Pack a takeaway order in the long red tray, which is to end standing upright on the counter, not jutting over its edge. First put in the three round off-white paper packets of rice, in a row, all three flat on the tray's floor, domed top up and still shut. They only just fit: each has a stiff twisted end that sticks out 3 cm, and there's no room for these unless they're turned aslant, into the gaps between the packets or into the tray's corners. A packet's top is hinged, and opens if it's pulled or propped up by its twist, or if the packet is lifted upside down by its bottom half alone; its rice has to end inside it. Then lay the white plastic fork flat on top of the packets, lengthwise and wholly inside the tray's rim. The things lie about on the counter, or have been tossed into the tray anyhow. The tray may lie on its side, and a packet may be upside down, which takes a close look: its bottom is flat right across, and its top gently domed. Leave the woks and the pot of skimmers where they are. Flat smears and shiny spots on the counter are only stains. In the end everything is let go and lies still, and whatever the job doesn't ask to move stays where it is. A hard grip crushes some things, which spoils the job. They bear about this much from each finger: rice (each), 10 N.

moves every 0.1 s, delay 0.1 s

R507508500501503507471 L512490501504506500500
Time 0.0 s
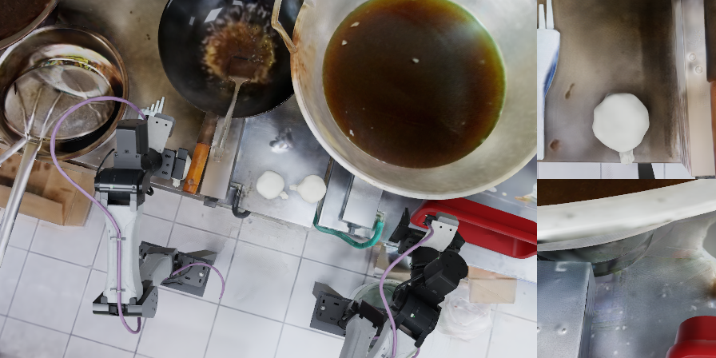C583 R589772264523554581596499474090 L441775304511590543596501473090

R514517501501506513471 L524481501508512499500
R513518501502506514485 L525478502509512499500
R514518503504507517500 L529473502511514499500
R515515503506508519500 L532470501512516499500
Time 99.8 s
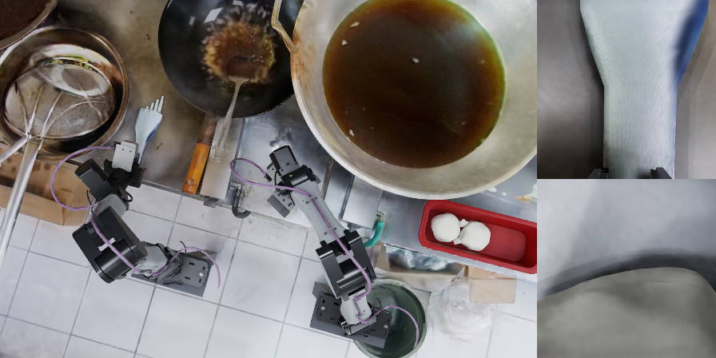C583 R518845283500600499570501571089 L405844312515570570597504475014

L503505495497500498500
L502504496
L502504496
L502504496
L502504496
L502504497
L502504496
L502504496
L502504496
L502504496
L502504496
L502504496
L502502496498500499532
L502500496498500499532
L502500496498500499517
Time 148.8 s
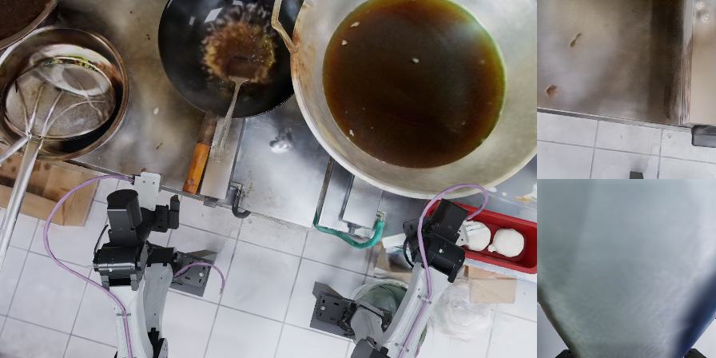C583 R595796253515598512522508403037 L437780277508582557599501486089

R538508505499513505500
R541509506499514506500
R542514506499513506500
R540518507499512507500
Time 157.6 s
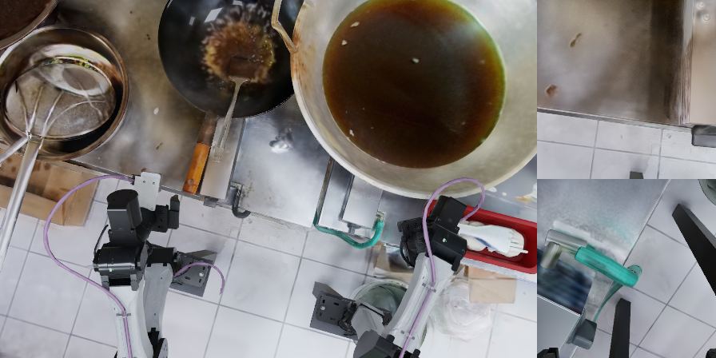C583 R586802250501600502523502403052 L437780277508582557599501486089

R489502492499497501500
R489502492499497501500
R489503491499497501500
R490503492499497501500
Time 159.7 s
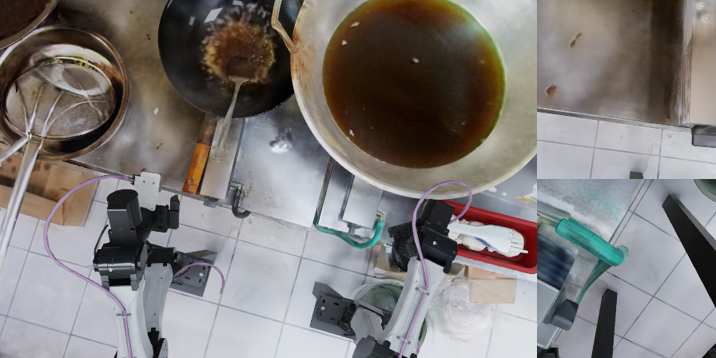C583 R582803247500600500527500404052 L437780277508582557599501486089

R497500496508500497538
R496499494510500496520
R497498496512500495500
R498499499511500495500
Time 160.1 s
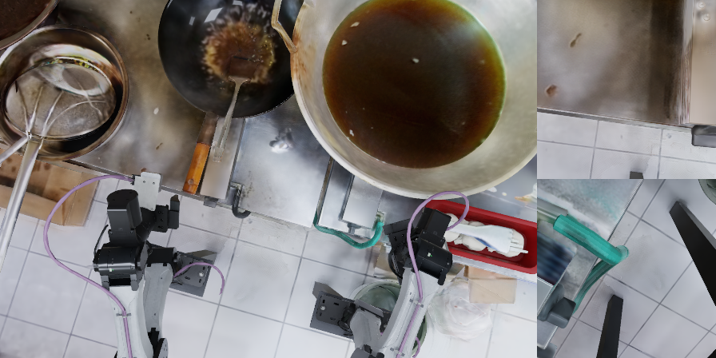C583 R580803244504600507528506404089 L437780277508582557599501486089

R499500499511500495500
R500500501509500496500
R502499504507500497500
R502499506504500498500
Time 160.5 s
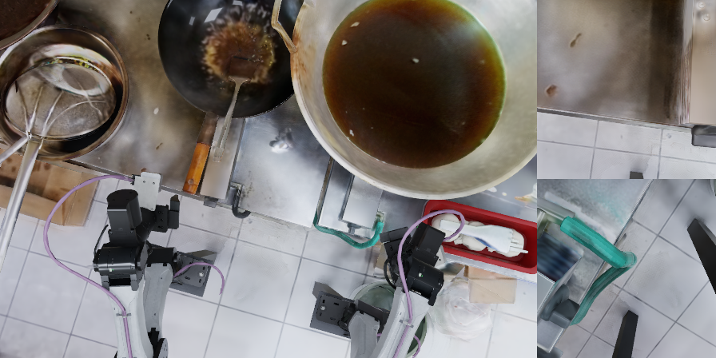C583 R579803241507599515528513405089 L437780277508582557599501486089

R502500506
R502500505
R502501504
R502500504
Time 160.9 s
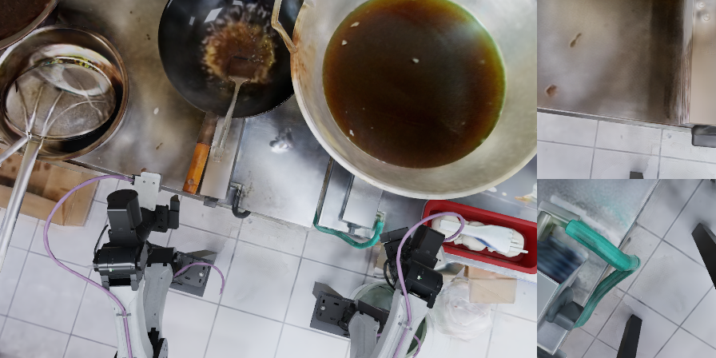C583 R580803242508598517528514405089 L437780277508582557599501486089

R501501503
R501500502
hold
hold
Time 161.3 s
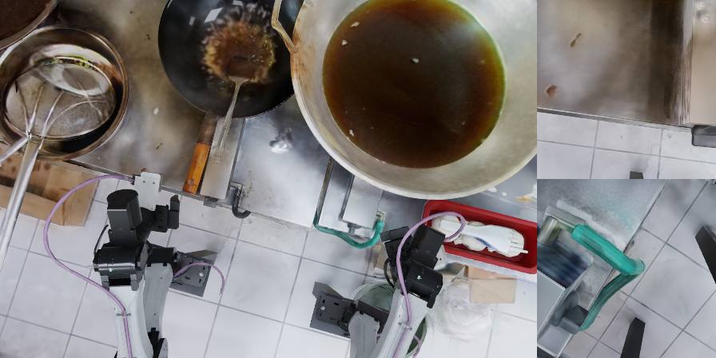C583 R580803243509598518528515405089 L437780277508582557599501486089

hold
hold
hold
hold
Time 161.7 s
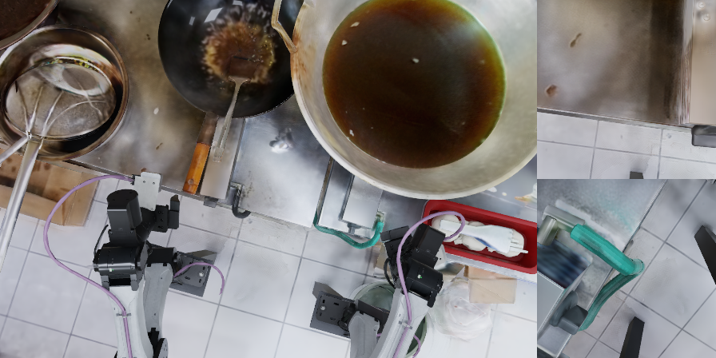C583 R580803243508598517528514405089 L437780277508582557599501486089

hold
hold
hold
hold
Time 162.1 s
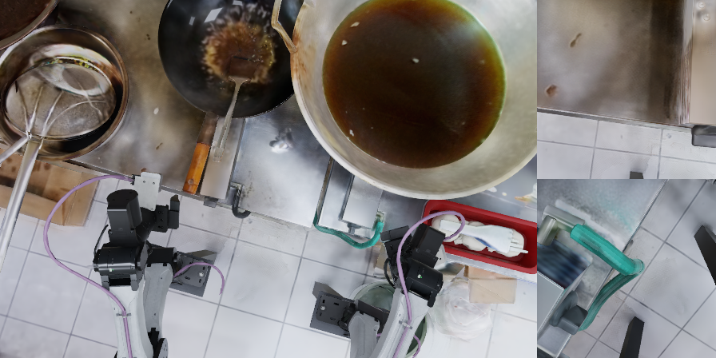C583 R580803243508598517528514405089 L437780277508582557599501486089

hold
hold
hold
hold
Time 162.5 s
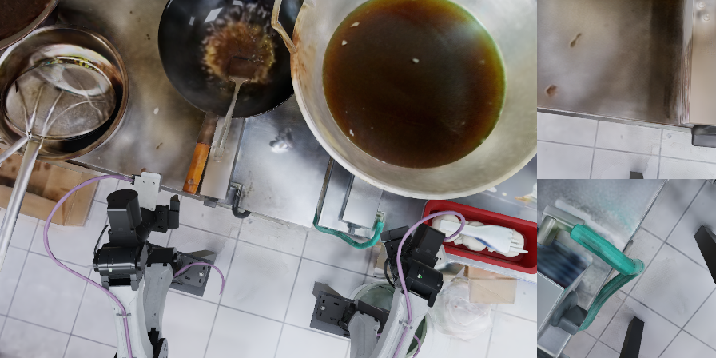C583 R580803243508598517528514405089 L437780277508582557599501486089

hold
hold
hold
hold
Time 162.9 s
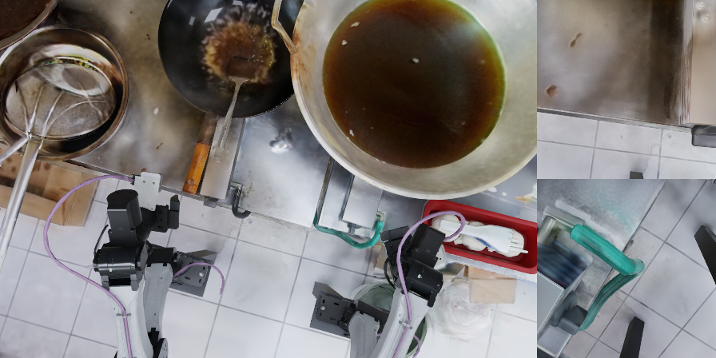C583 R580803243508598517528514405089 L437780277508582557599501486089

done
